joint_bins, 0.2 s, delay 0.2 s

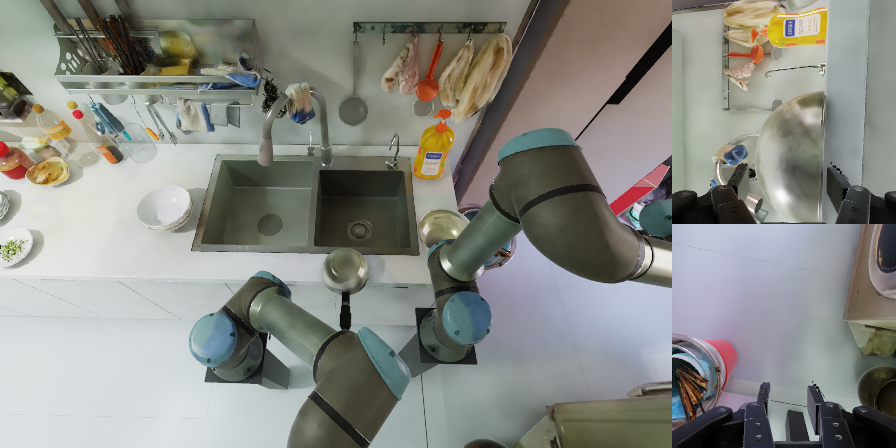R joints 3 -85 109 -114 -90 -186, 111 -806 351, 0 0 -100, -100 -7 0, 33. L joints -38 -37 127 -65 -41 71, 142 -25 206, 96 -10 27, 27 -4 -96, 66. Camera -187 15 1229, 50 -3 -87, -8 -100 -2

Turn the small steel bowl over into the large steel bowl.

128 128 128 128 128 128 94 129 122 130 133 130 128 121
